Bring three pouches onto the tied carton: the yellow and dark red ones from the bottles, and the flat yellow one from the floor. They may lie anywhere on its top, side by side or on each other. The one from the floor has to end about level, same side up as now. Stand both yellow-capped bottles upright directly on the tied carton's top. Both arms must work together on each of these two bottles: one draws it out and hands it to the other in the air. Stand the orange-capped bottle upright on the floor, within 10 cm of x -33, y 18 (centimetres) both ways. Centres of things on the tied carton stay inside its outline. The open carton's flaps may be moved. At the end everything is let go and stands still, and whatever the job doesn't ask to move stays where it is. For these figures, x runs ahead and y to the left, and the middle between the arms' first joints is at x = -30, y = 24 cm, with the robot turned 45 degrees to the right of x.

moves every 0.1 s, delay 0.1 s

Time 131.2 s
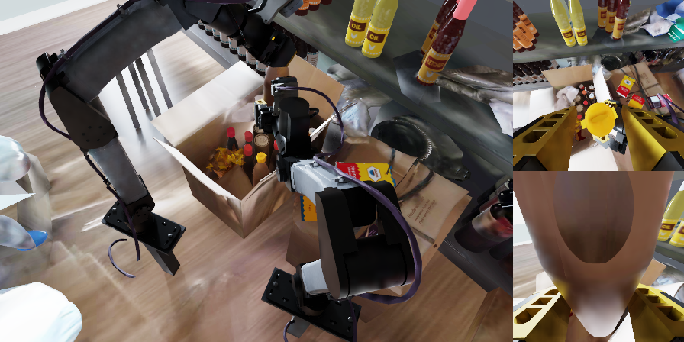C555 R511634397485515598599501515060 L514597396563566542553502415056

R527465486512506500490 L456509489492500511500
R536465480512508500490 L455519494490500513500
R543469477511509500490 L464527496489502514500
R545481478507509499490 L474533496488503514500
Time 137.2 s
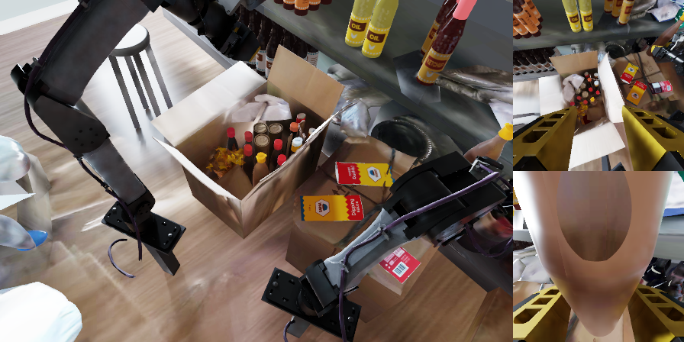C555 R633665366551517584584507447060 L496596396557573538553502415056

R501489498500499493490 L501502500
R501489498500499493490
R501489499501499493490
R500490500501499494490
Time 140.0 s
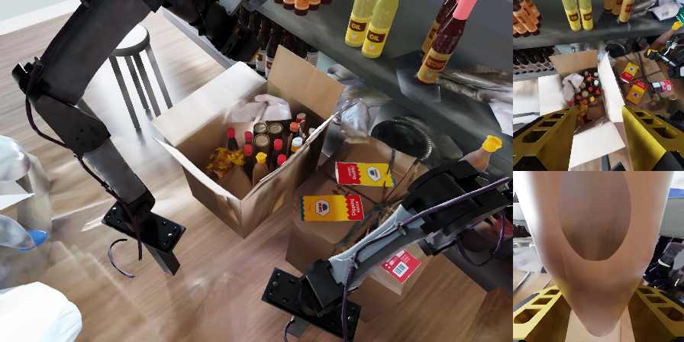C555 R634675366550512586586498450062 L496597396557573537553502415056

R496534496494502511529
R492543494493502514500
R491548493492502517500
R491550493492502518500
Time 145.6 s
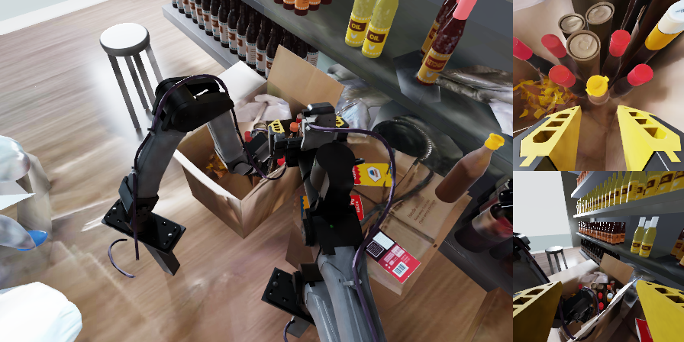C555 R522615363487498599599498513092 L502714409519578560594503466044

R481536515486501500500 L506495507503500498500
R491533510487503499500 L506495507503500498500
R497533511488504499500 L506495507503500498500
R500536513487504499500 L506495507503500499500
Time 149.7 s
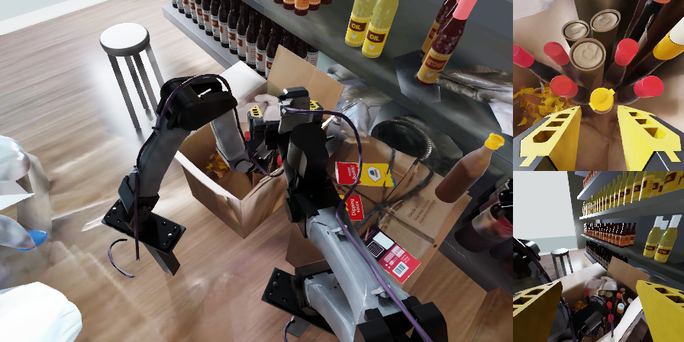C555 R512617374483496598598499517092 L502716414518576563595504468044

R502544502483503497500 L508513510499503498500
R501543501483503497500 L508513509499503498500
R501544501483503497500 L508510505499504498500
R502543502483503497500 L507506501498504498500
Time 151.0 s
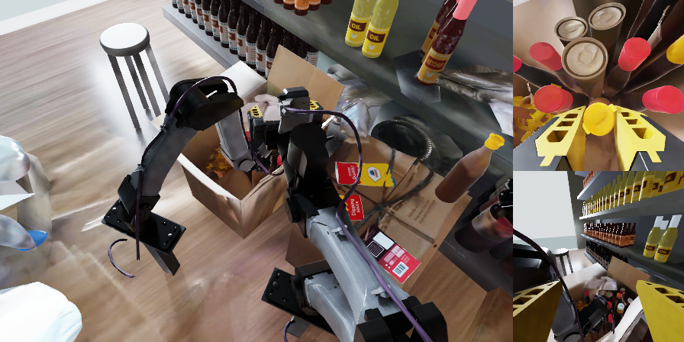C555 R512617374483496598598499517092 L503720418518576562594505467029

R502544501483503497500 L504438501502502497490
R501543501483503497500 L506431504504501495490
R502543501483503497500 L506430504505500494490
R502543501483503497500 L503430501505500494490
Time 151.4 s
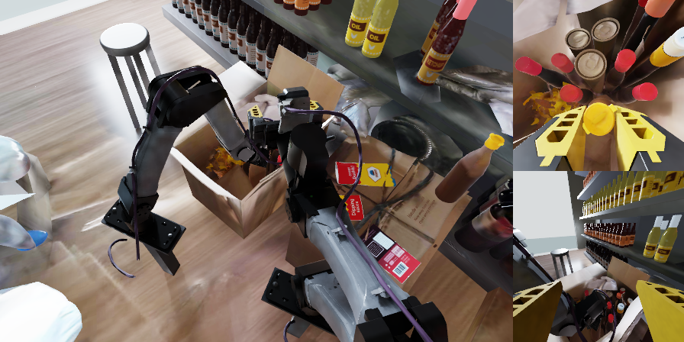C555 R512617374483496598598499517092 L502708416517579559594506465029

R502544502483503497500 L502442501504500495490
R501544502483503497500 L502443499504501495490
R501543501483503497500 L502442497504502495490
R502543501483503497500 L502435497504503495490
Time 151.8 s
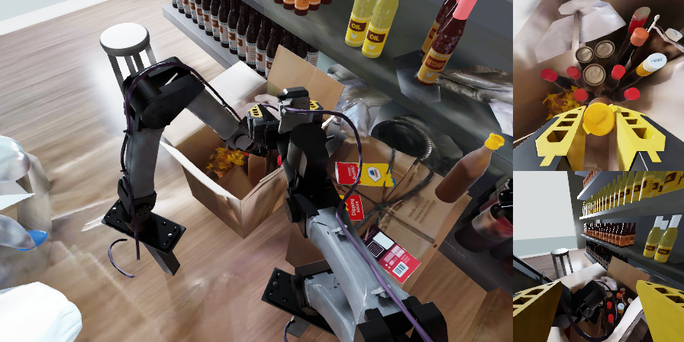C555 R512617374483496598598499517092 L501696415517579559594506465029

R502544501483503497500 L506439499505503494490
R502544502483503497500 L509436500506504493490
R501543502483503497500 L512433500506506493490
R501543501483503497500 L513427499506508493490
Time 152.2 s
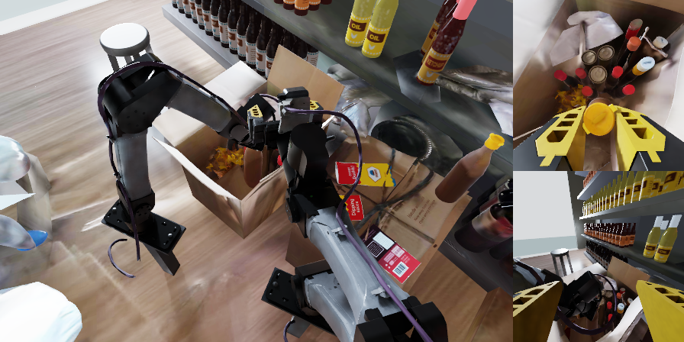C555 R512616374483496598598499517092 L498686413516580557593507464029

R502543501483503497500 L515431501506507492490
R502544501483503497500 L516428501507508491490
R501543501483503497500 L516429499506510491490
R501544501483503497500 L514425495506511492490
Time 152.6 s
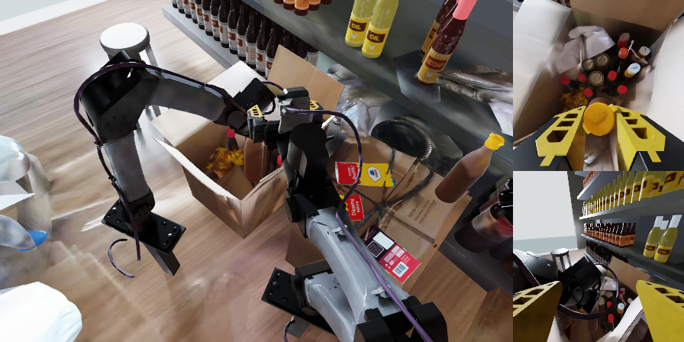C555 R512616374483496598598499517092 L499674412520580556591506459029

R502544502483503497500 L514431496506510492490
R502544502483503497500 L515429496506511491490
R501543501483503497500 L515428495506512491490
R502544501483503497500 L515423492506514491490
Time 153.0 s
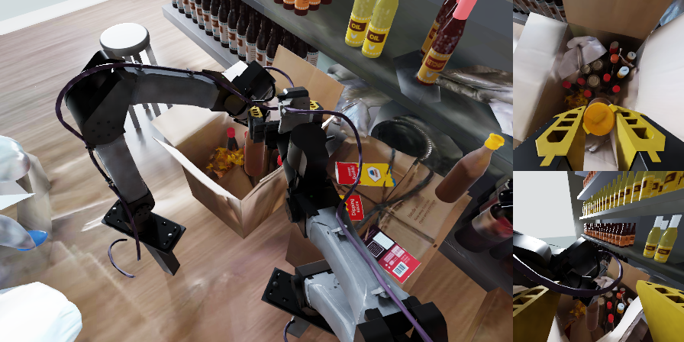C555 R512616374483496598598499517092 L501663410524581554587506451029

R502544501483503497500 L514429493506512491490
R501543501483503497500 L513426493507512490490
R501544502483503497500 L513425491507513490490
R502543501483503497500 L513422489506514490490
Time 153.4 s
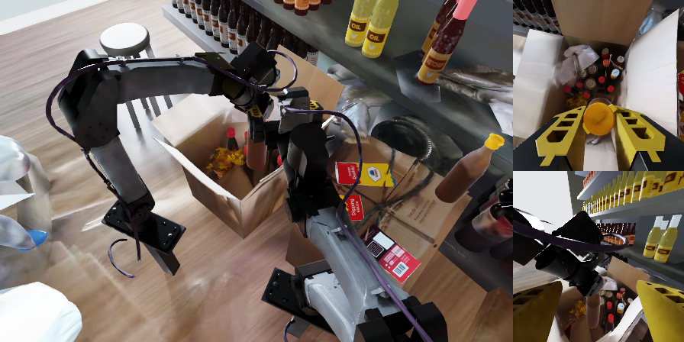C555 R512616374483496598598499517092 L503651409529581550582506443029

R502543501483503497500 L511428490506512490490
R502544501483503497500 L511426488507513489490
R501544501483503497500 L510425485506514489490
R501544502483503497500 L510421482506515489490
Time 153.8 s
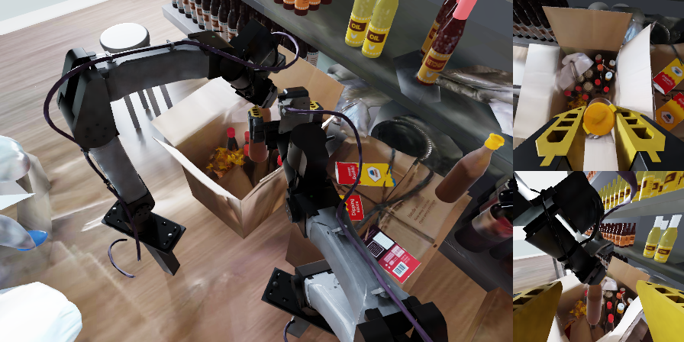C555 R512616374483496598598499517092 L506640407534581547576505436029

R502543501483503497500 L510428484506513489490
R502543501483503497500 L511430482506513489490
R501544501483503497500 L511433479505514490490
R501543501483503497500 L511433477504515491490
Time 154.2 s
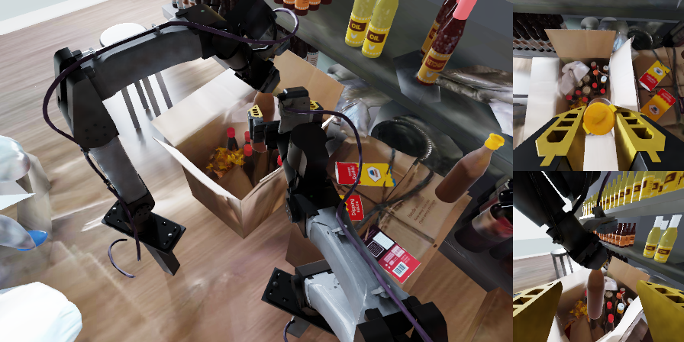C555 R512616374483496598598499517092 L507625405540580545570505429029

R502544502483503497500 L513441480504514491490
R502543501483503497500 L513451482503512492490
R501544501483503497500 L511460483503511493490
R502544501483503497500 L510463484502510493490
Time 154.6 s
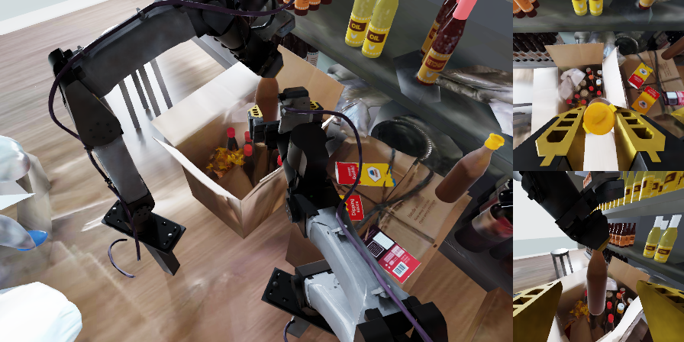C555 R512616374483496598598499517092 L509612401546578542563504423029

R502544501483503497500 L509463485503509492490
R502544502483503497500 L509463487504508490490
R501543501483503497500 L510464488504508490490
R501544501483503497500 L510465489504508490490
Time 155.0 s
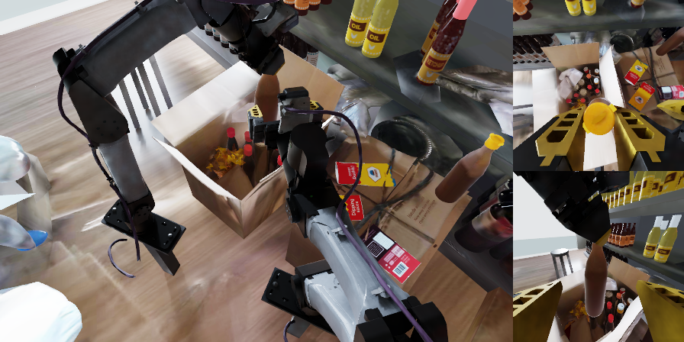C555 R512616374483496598598499517092 L509609398546580539560504420029

R502544502483503497500 L511465489504507490490
R502544502483503497500 L511465489504507489490
R501543501483503497500 L510466489504507490490
R501544501483503497500 L509469491504506490490
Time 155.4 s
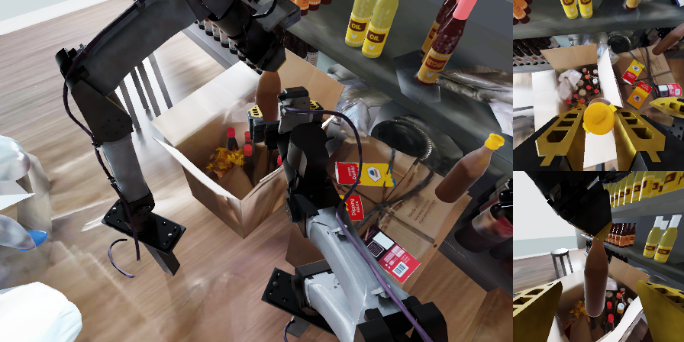C555 R512616374483496598598499517092 L510606397547580537558504418029

R502544501483503497500 L509472492504506490490
R502544501483503497500 L509474493504505490490
R501544502483503497500 L509474493504505489490
R501544501483503497500 L509474494504505489490
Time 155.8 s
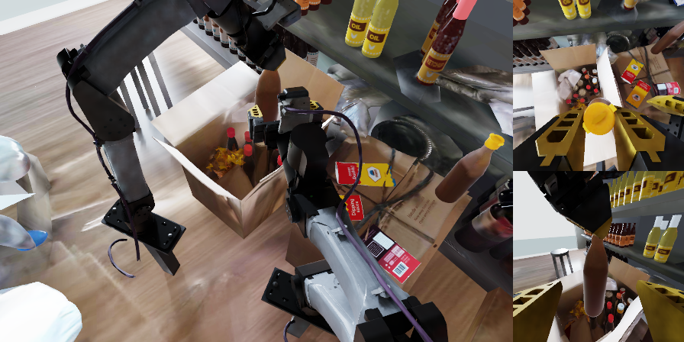C555 R512616374483496598598499517092 L510605397547580537557504418029

R502544501483503497500 L510473494504505489490
R502544502483503497500 L510473494504505489490
R502544501483503497500 L509473494504504489490
R501543501483503497500 L509473494504504489490
R502544501483503497500 L509473494504504489490
R502543501483503497500 L509472494504504489490
R501544501483503497500 L510473494504504489490
R501544501483503497500 L510472495504504488490
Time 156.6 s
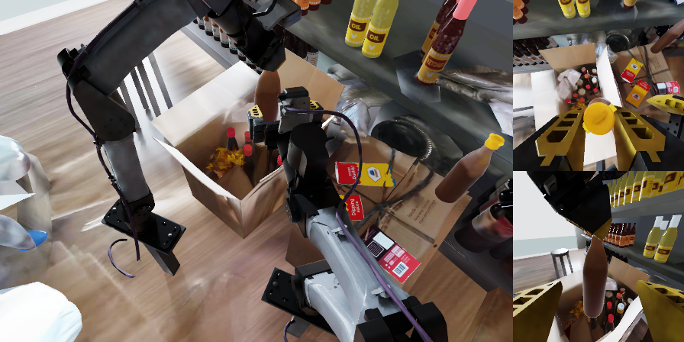C555 R512616374483496598598499517092 L510605396547581536556504417029

R502544502483503497500 L510473495504504488490
R502544502483503497500 L510473495504504488490
R501544501483503497500 L510473495505504488490
R501544501483503497500 L510473495505504489490
R502544502483503497500 L510473495505504489490
R502544502483503497500 L510473495505504488490
R502544501483503497500 L510473495505504488490
R501544501483503497500 L509473495505504489490
R501544501483503497500 L509473495505504488490
R502544502483503497500 L510473495505504489490
R502544501483503497500 L510473495505504489490
R501543501483503497500 L510473495505504489490
R501544507483503497500 L509471495505504488490
R500545511483503497500 L509470496505504488490
R500545514483503497500 L509470496505504489490
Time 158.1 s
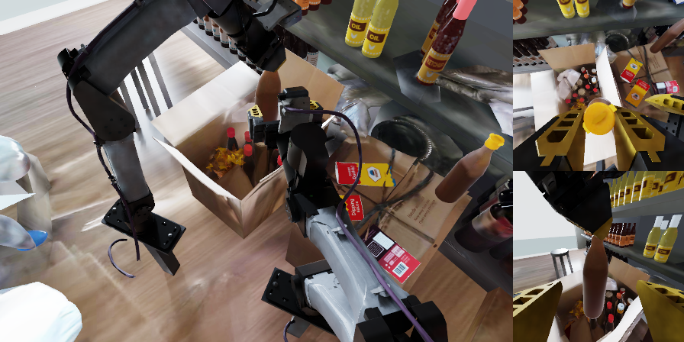C555 R512617375483496598598499517092 L510605396547581536556504417029

R501544511484503498500 L508470497505503489490
R501540509485503498500 L508473497504503490490
R500538509485502498500 L508479496503503491490
R500539510485502498500 L507481496503503492490
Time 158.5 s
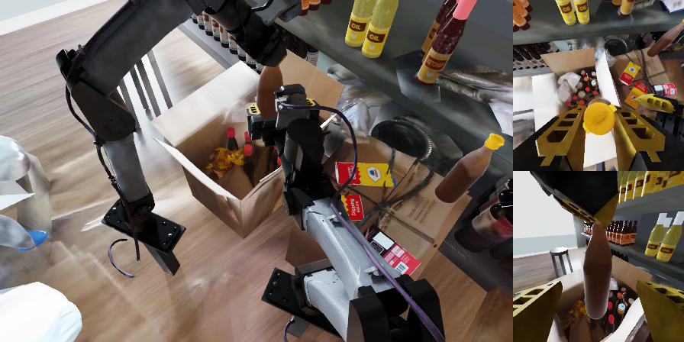C555 R511618378483498598598499517092 L510602396550578537556504417029

R500541510485502498500 L507482496503503492490
R501542508485502498500 L507482496503503492490
R502541506484502498500 L507482496503503492490
R503540504484503498500 L507482496503503492490
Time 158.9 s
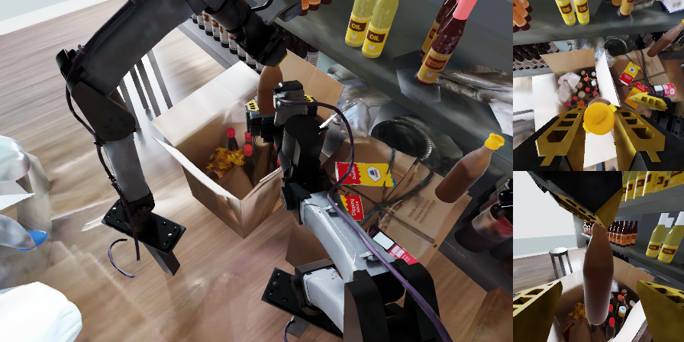C555 R511619380483497598598499517092 L510602396550578537556503417029

R503540502484503498500 L507482496503503492490
R503542502484503498500 L507482497503503492490
R503544502483502498500 L506483499503502493490
R502544502483502497500 L504484500503501494490
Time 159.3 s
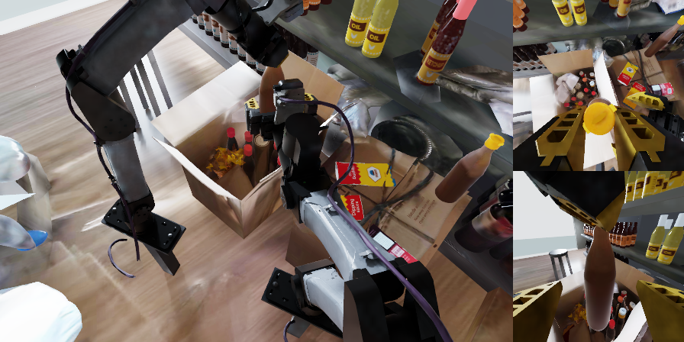C555 R511617381483496598599499517092 L512602395552578535554502416029

R502545502483502497500 L502485500503501495490
R503545502483502497500 L502487500503501495490
R503545502483502497500 L502488501502500496490
R503545502483503497500 L501489501502500496490
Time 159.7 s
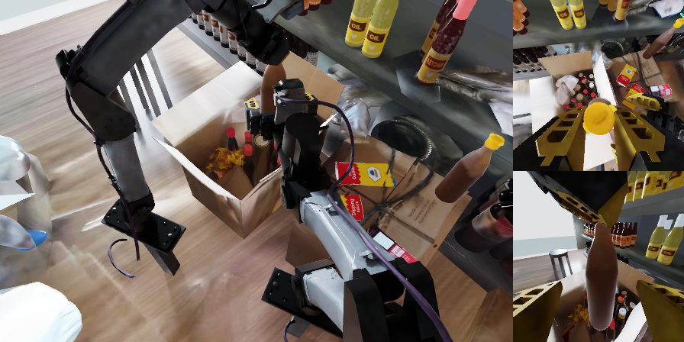C555 R511617381483496598599499517092 L512601395553577536554502416029

R503545502483502498500 L501489501502500496490
R502545502483502497500 L501491501502500496490
R502545502483502497500 L501492501502500496490
R502545502483502497500 L501492501502500497490
R502545502483502497500 L501492501502500497490
R502545502483502497500 L501492501502500497490
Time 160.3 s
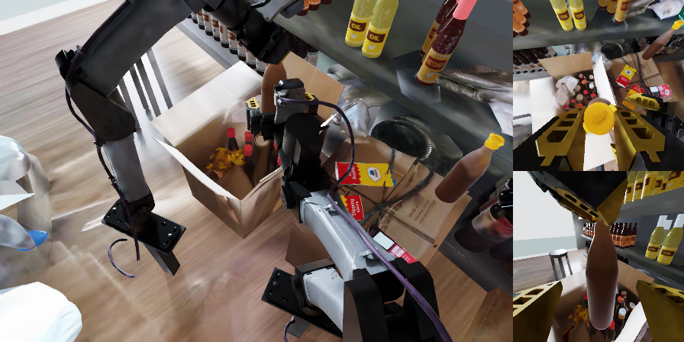C555 R511617381483496598599499517093 L512600395554576536554502416029

R502543501483502498500 L501492501502500497490
R502540499484502498500 L501492501502500496490
R502536498486502498500 L501492501502500497490
R502532498488502498500 L501492501502500497490
